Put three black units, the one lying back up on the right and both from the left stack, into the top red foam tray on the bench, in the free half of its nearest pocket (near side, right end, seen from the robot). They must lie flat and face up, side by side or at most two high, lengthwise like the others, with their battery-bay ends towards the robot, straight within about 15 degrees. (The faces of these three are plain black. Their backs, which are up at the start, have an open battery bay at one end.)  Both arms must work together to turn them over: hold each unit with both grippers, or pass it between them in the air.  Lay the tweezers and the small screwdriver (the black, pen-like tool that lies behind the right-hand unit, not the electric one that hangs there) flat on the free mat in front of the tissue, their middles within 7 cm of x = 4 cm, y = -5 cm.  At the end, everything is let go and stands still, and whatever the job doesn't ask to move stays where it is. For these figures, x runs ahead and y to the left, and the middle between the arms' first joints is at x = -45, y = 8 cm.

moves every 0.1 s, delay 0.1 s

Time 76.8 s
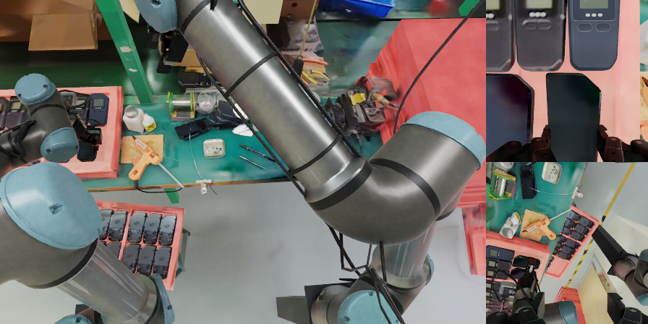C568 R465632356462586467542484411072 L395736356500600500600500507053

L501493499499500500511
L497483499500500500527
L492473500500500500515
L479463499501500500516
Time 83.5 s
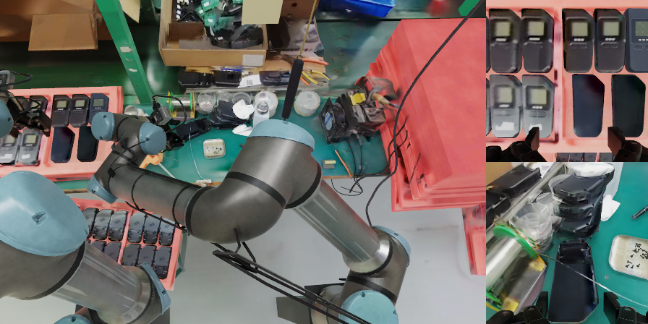C568 R465750379554577536545509411065 L367711354500600500600500507080

R505505503
R504504503
R504504503
R504504503
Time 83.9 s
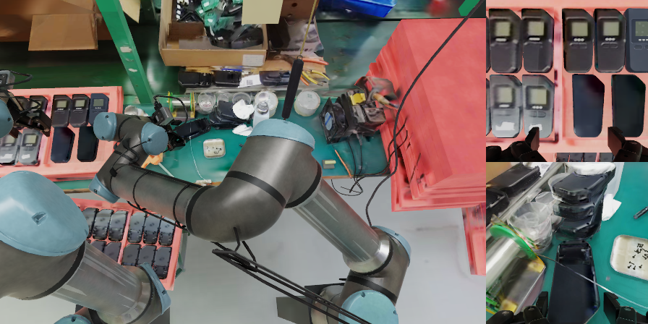C568 R466751379554577536545509411065 L367711354500600500600500507080

R504504502
R504504502
R504504502
R504503502
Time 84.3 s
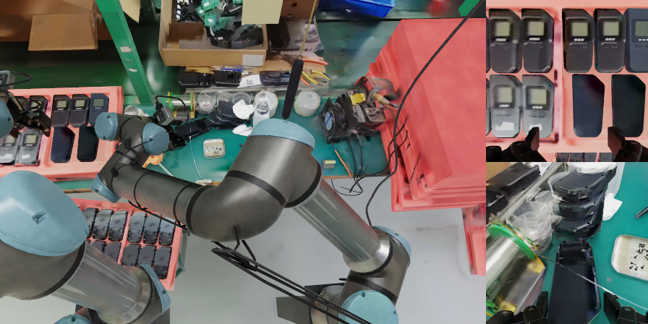C568 R466752380554577536545509411065 L367711354500600500600500507080

R504503502
R504503502
R504503502
R504503502
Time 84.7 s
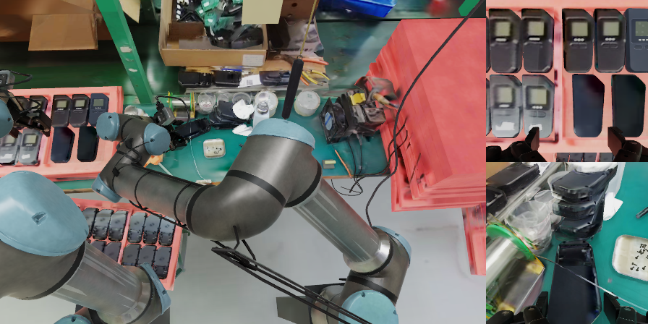C568 R467753380554577536545509411065 L367711354500600500600500507080

R503503502
R502502502
R502501501
R502501501
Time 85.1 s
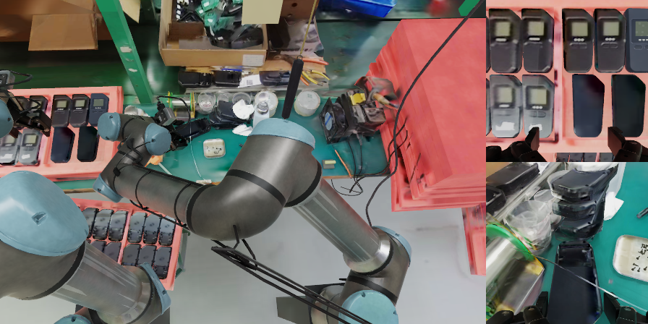C568 R467753380554577536545509411065 L367711354500600500600500507080

hold
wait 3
R501500501500500500460
R501500501500499500460
R500500500500499500460
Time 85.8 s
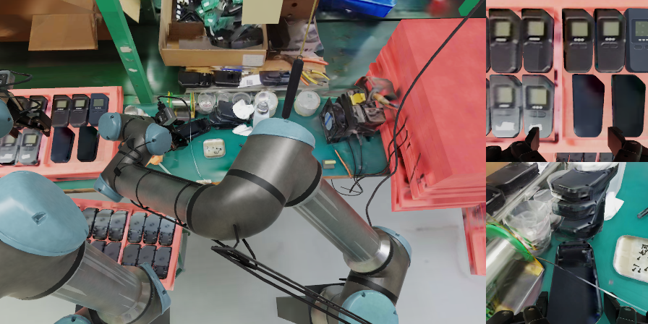C568 R468754381554577536546509411061 L367711354500600500600500507080

hold
R497498497499500503460
R494495495498500505460
R486489489495500511460
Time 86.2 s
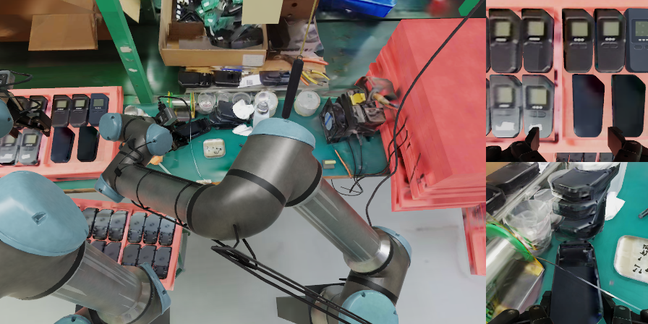C568 R468754380553577536546509412057 L367711354500600500600500507080

R478484484493500516490
R471478480491500520490
R467474476489500524490
R464472474488500526490
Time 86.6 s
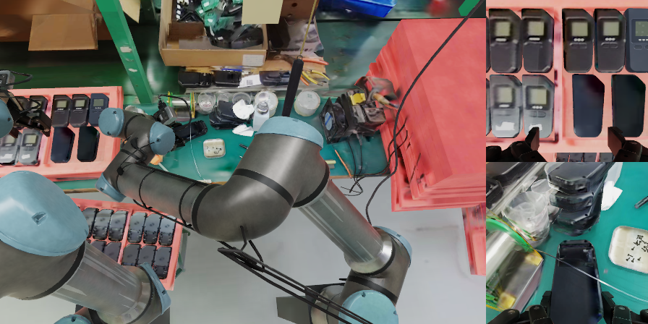C568 R463751376542585531544510411057 L367711354500600500600500507080

R462470473488500527490
R466463473487500526490
R470456474487500525490
R480442476486501522490
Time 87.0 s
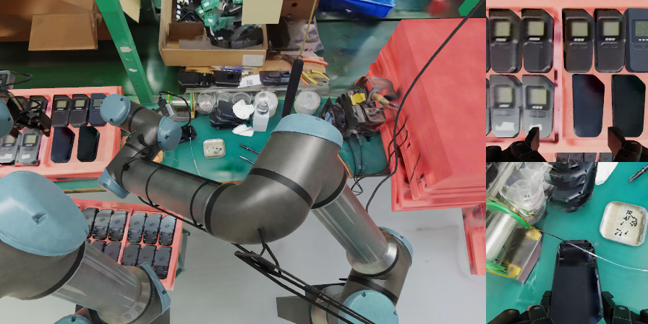C568 R454744370523595521542510410057 L367711354500600500600500507080

R489429478485501519490
R497418480484501516490
R503410481484501514490
R503428486488501511490
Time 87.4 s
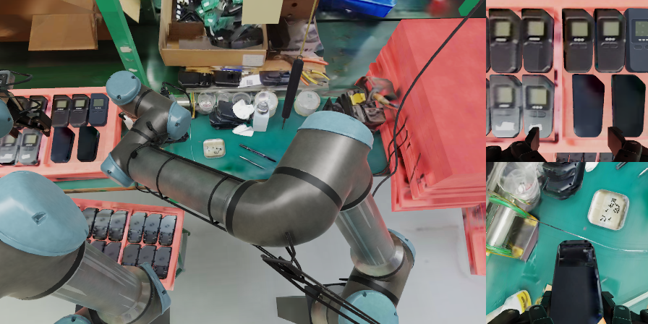C568 R452725364507600507540504408057 L367711354500600500600500507080

R505425486488501511490
R506423486488501511490
R507415485487501512490
R506431488489500510490
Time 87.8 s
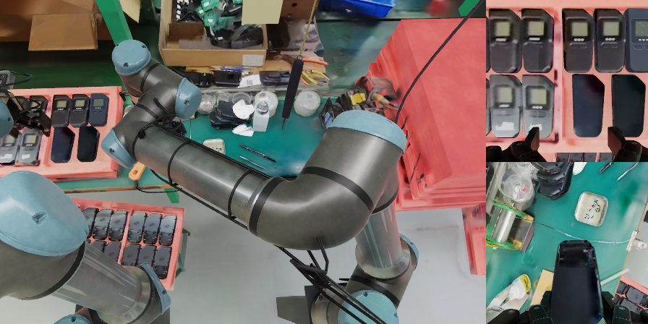C568 R453710362499600498539499408057 L367711354500600500600500507080

R507427487489500511490
R507424486488500512490
R508415485487501513490
R506431488490501511490
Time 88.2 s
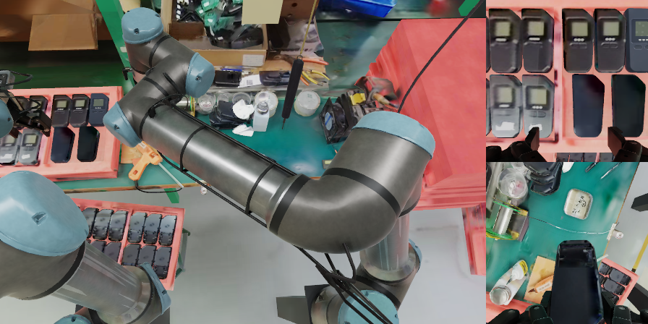C568 R455693358490599488539493408057 L367711354500600500600500507080

R507427487490501511490
R507423486490501512490
R508415485489501514490
R506431488491500511490
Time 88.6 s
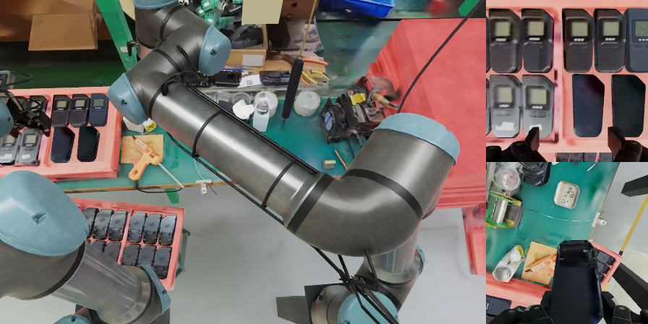C568 R456675355480596480539489409057 L367711354500600500600500507080

R507427487491500512490
R507426487491500513490
R508420486490500514490
R507428487491500513490
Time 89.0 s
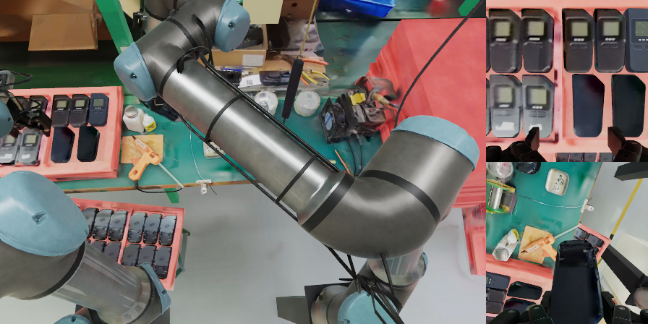C568 R458658352471591472540486410057 L367711354500600500600500507080

R506438489493500511490
R504456492495500508490
R503472494497500505490
R502483496499500503490
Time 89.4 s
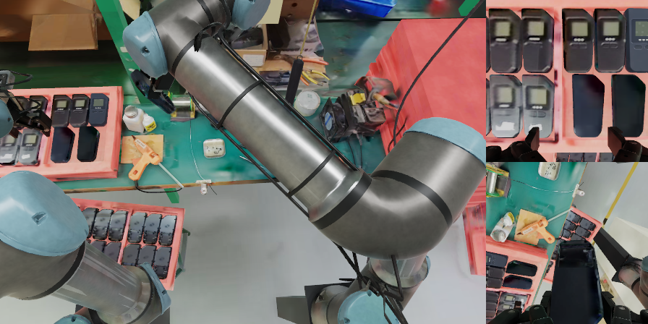C568 R459645350463587467542484411057 L367711354500600500600500507080

R501490498
R501493498
R500495499
R500496499
